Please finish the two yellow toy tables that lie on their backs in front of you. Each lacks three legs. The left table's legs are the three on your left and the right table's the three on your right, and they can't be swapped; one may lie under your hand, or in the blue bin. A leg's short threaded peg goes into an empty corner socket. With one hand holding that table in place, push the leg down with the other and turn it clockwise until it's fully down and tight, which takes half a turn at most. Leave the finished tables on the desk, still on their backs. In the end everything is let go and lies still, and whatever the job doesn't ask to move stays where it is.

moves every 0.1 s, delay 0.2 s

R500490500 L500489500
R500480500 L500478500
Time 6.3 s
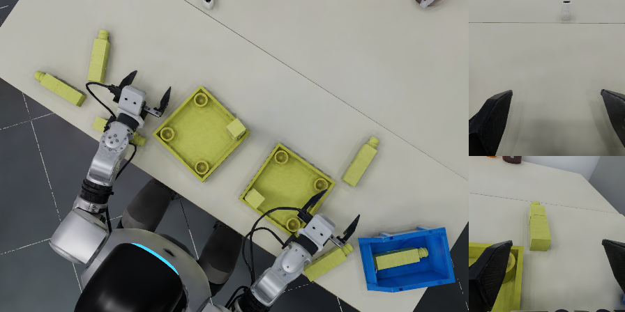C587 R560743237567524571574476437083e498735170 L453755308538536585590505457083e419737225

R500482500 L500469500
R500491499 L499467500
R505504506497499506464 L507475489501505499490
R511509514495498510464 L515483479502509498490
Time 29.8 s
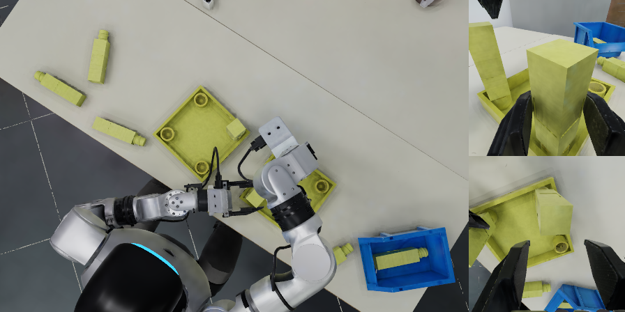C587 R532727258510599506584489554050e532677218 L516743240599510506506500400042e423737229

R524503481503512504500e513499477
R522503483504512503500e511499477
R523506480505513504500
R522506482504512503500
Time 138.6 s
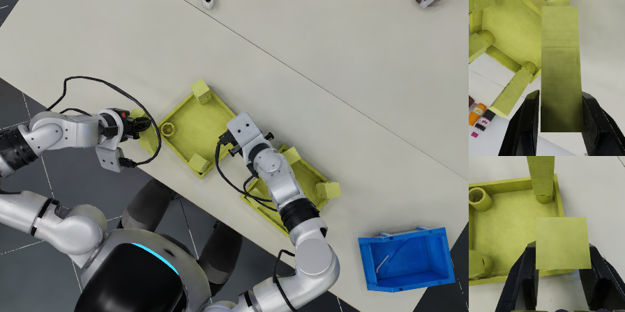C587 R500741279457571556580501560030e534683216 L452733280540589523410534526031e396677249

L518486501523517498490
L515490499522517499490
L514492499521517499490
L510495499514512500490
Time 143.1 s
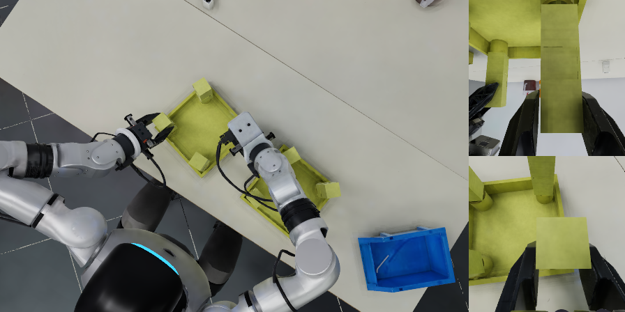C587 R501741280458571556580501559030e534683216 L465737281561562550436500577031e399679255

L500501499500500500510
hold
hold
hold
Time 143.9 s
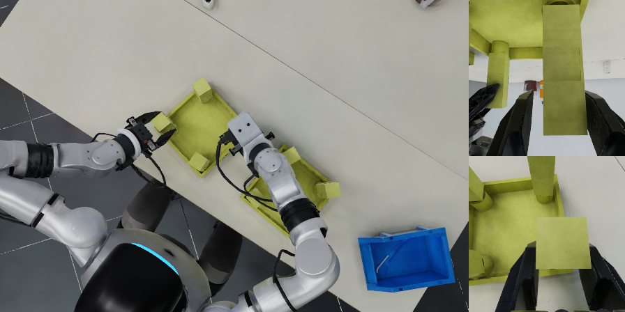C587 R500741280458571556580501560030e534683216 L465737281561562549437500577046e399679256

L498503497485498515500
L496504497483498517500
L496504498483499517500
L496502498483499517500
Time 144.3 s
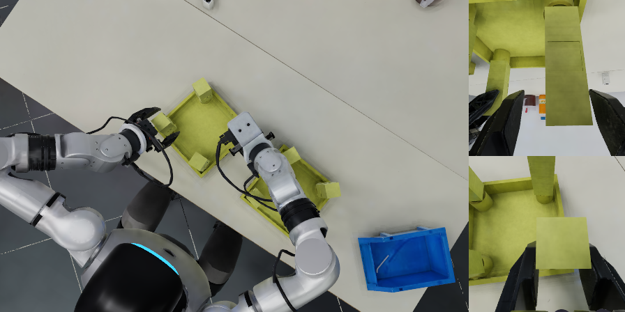C587 R500741280458571556580501560030e534683216 L465737281550576542436500577060e402678258

L496501499483499517500
L497499499483498516500
L497498499483497516500
L498497499484496516500
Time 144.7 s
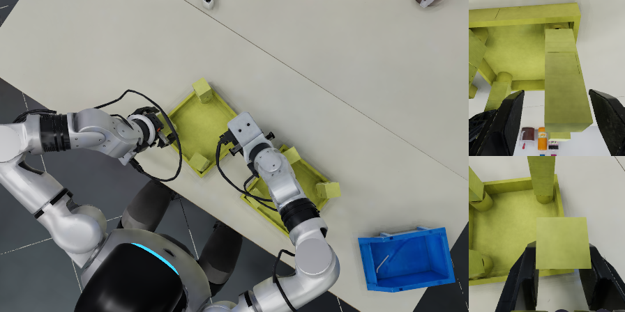C587 R500741280458571556580501560030e534683216 L464738280532591526436501577060e409676264

L497497499484495516500
L498496499485494516500
L498495499487492516500
L499495500491473509500
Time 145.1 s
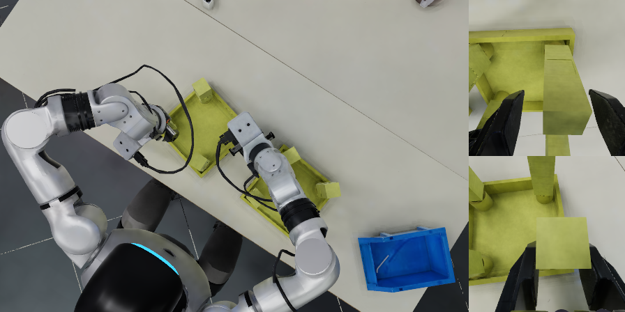C587 R500741280458571556580501560030e534683216 L463739279510599509433500574060e419675270

L500495500495454502500e494500498
L502496500498442499500e483502496
L505496498499440498500
L507494499500440498500
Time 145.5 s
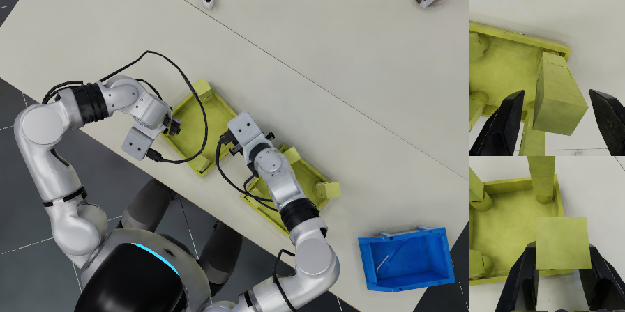C587 R500741280458571556580501560030e534683216 L461738280497600501411497546060e424674271

L505495500500440498500
L503496501500439499500
L502496501500439499500
L502496502501460499500
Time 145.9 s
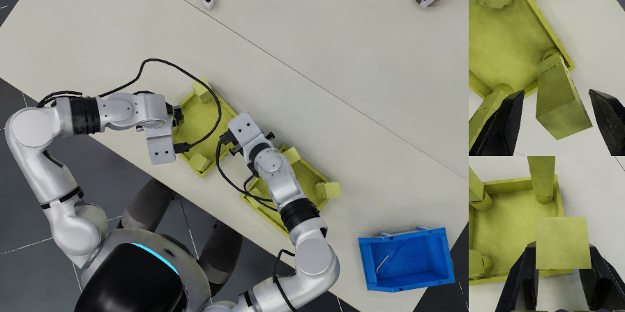C587 R500741280458571556580501560030e534683216 L462738279498600499403498476060e421674270

L503495502501482499500
L504495503501496498500
L506495502502499497500e499503501
L506495502502500497500
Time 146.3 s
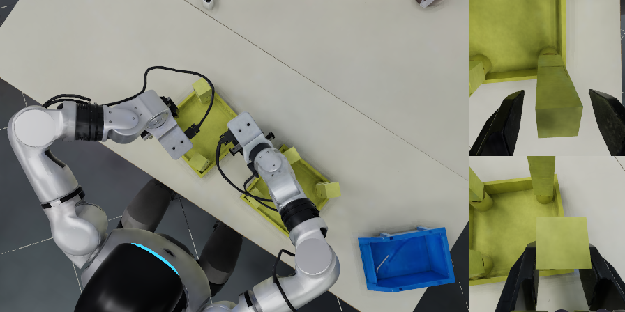C587 R500741280458571556580501560030e534683216 L461739279496600498422496437060e422673270

L506494503
L505495503
L502498502
L501499501
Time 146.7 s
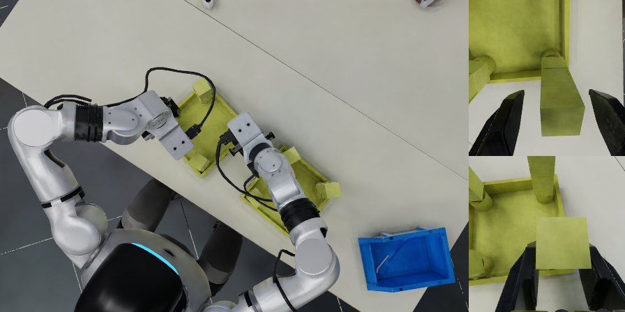C587 R500741280458571556580501560030e534683216 L462738279498600499423498437060e422674270

hold
hold
hold
hold
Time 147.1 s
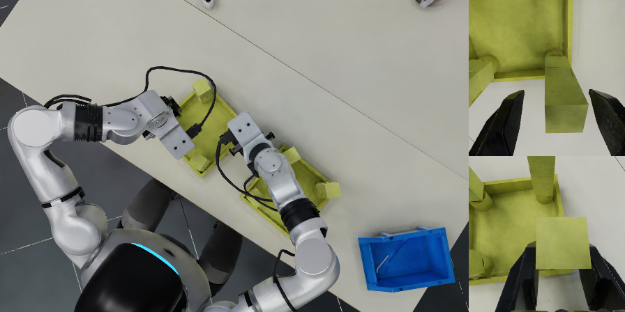C587 R500741280458571556580501560030e534683216 L463737279499600500422499437060e422674270

L498501501499499501480
L496504501500499500480
L497505501500499500460
L498504500500500500460
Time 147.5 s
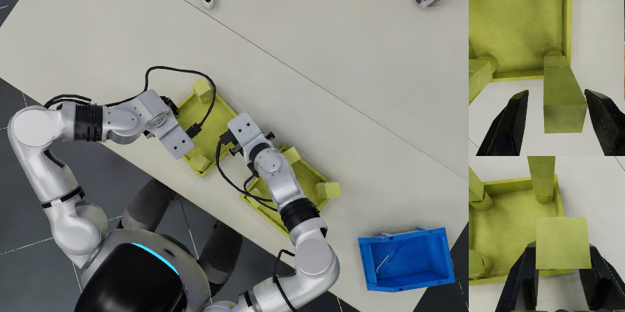C587 R500741280458571556580501560030e534683216 L463737279499600499423499436047e422674270

L500503500500500500470
L500503500500500500470
L500503500500500500470
L500507500
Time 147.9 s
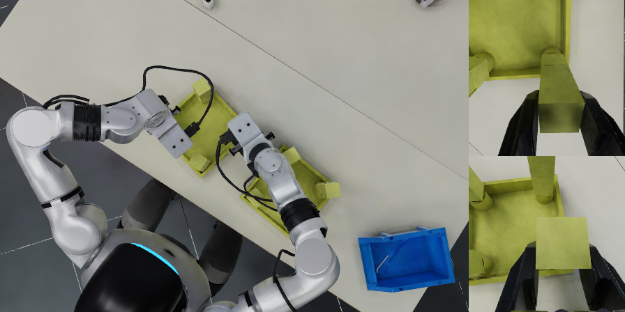C587 R500741280458571556580501560030e534683216 L462738279499600499424498436031e421674270

L500511500
L500510500500511500490
L499508500500521500490
L500506500500529500490
L500505499500531501490
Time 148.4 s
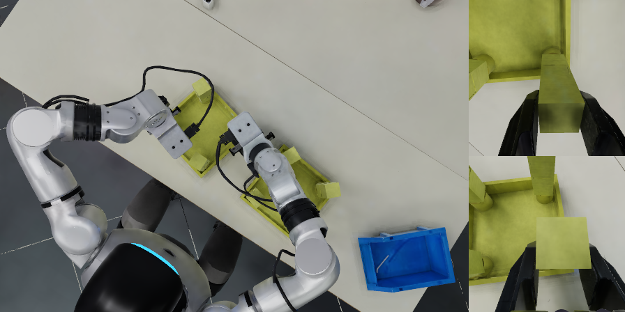C587 R500741280458571556580501560030e534683216 L462739279499600499420499440031e421675270

L500505499500532501490
L499505500500532501490
L499504499499532500490
L499505499499532500490
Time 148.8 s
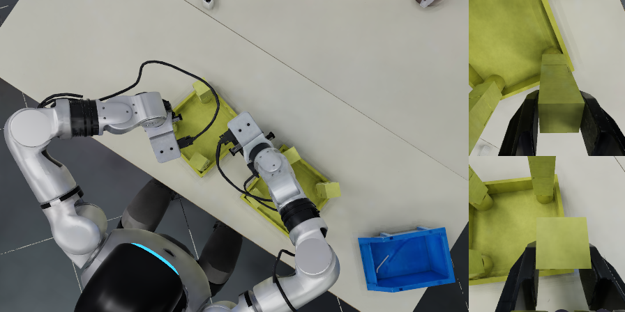C587 R500741280458571557580501560030e534683216 L462739280499600500404499473031e420675270

L499506499499532501490
L498506499499533501490
L498506499499533501490e505508504
L498505499499533501490e506509504
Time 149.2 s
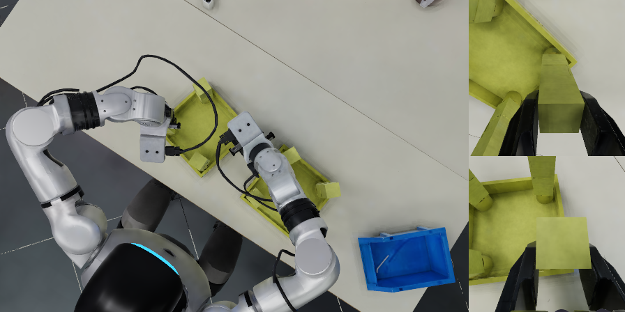C587 R500741280458571557580501560030e534683216 L462739280500600500401500513031e420676270

L498504499500533501490
L497502499500533502490
L497502498500534502490
L500500500500500500490
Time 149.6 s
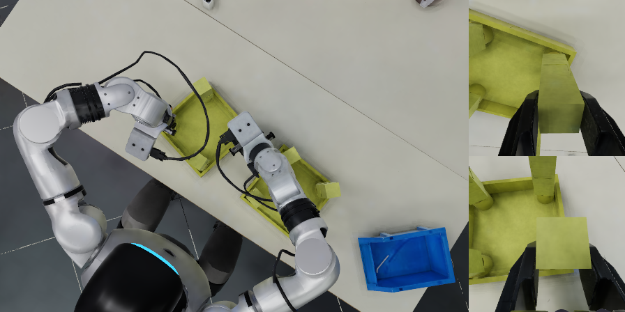C587 R501741280458571556580501559030e534683216 L462739281501600501413500549031e422678271

L500500500500500500469
L502501497498499500468
L501500499500504501469
L501500497499503500469
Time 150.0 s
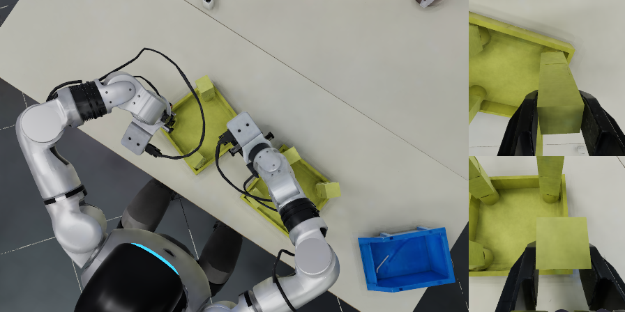C587 R500741279457571556580501560030e534683216 L462739283501600504418498557032e423678272

L501501496499502500469
L501501496
R501500500499504500490 L502500491499500500490
R501500500499507500490 L502500487499498500490
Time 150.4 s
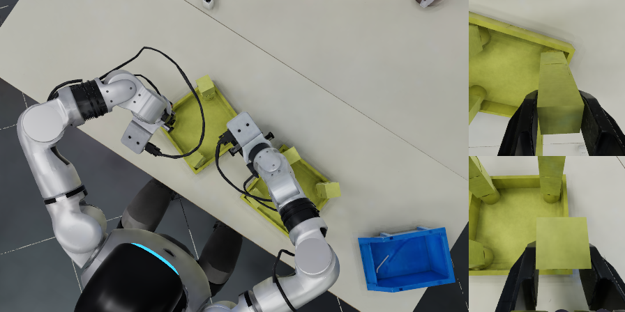C587 R500741279457571556580501560030e534683216 L462739283501600504418498558032e423678272

R502501500499510500490 L502500484498497500490
R502500500500510500490 L502500481497496500490
R502500500500507499514 L503501484497498500514
R502501500500504499512 L503501487497500500512
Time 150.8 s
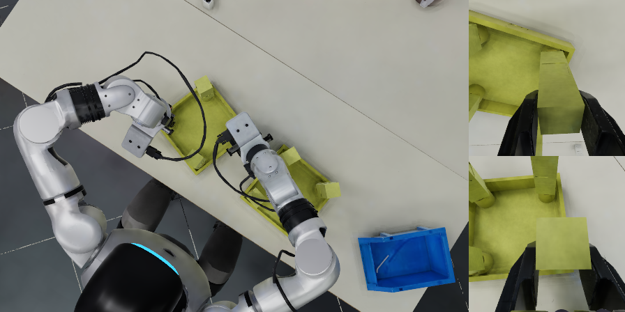C587 R500741279461571558584501555030e534683216 L461739282500600507416497554032e422678271

R501500501500502500509 L503501490496502500509
R501495504 L502500495
R501494504 L502500495
R501494504502502502500 L501500496
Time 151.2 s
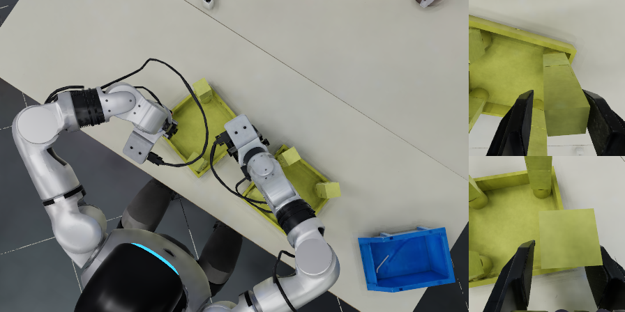C587 R500743278464573558585500552040e534683216 L462739279500600505416497554043e422677271

R510477489502501501510 L501475496499500499508
R518460473502501501510 L500450495499500499508
R513455471500499501505e514477462 L498444496499500500505
R501461479499498502500e507484473 L497453495
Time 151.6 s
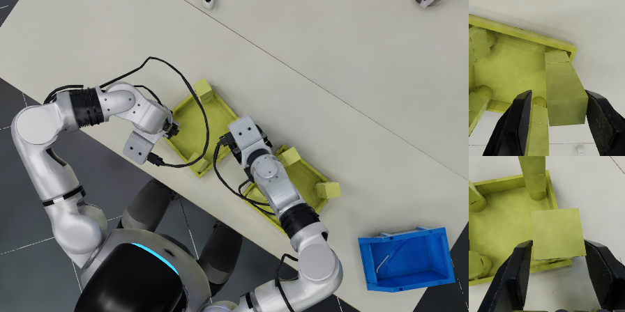C587 R504738276466572561587499549047e535681213 L463734278501600505416498554048e422676271

R495477490499497501500 L497474497
R498489496 L498490498
R497497499 L498500500
R499498500
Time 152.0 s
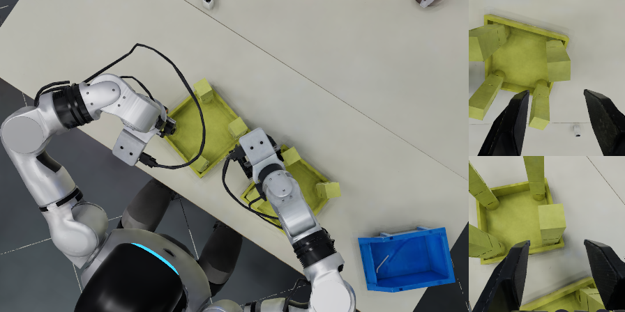C587 R506726270465572560587500550049e539675203 L463719277501600504416499554051e421670268

R500498500
R500498501
hold
hold
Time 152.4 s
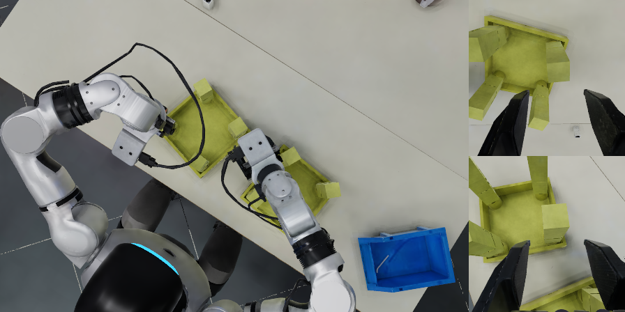C587 R506726270465572560586500551049e539675203 L463719277501600504416499554051e421670268

hold
hold
hold
hold
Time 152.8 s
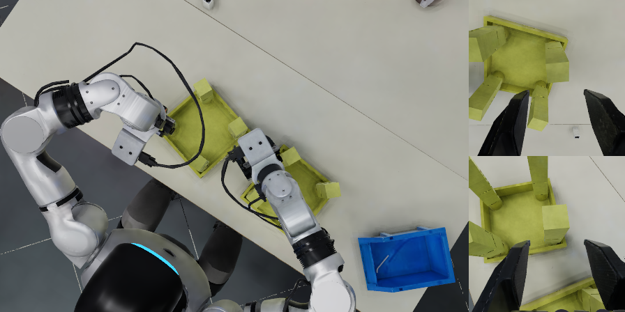C587 R506725270464572560586500551049e539675203 L462719277501600504416498554051e421670268

hold
hold
hold
hold
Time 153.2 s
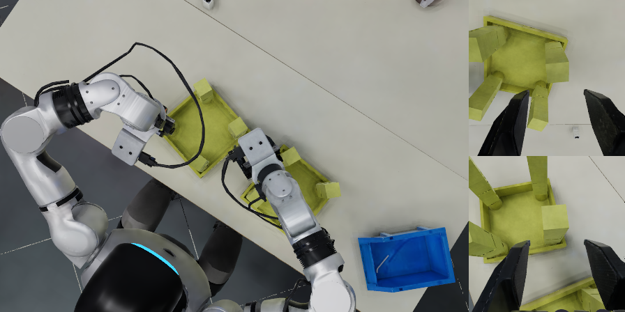C587 R506725270465572560586500551049e539675203 L462719277500600504416498554051e421670268

hold
hold
hold
hold
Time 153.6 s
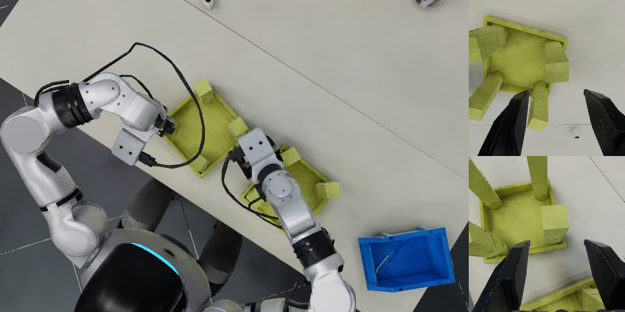C587 R506725270465572560586500551049e539675203 L462719277500600504416498554051e421670268

done
